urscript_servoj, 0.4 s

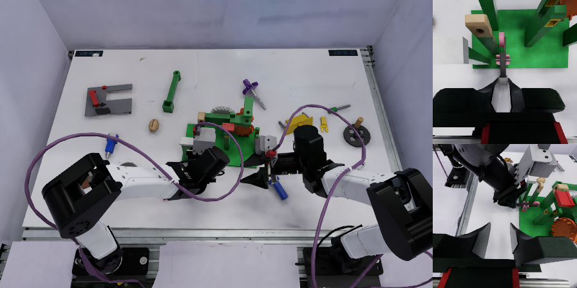R joints 25 81 24 30 -59 -26, 218 -51 116, 4 97 -23, 100 -4 2, 43. L joints -56 94 43 -3 -35 -37, 271 62 40, 74 -7 -67, -10 -99 0, 18. Camera -155 3 955, 48 2 -88, 0 -100 -2
servoj([0.4350, 1.4051, 0.4223, 0.5184, -1.0338, -0.4470]) # right
rq_move(125) # right
servoj([-0.9694, 1.6485, 0.7592, -0.0464, -0.6160, -0.6498]) # left
rq_move(201) # left

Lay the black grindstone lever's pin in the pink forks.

rq_move(127) # right
servoj([-0.9688, 1.6610, 0.7475, -0.0199, -0.6174, -0.6568]) # left
rq_move(255) # left
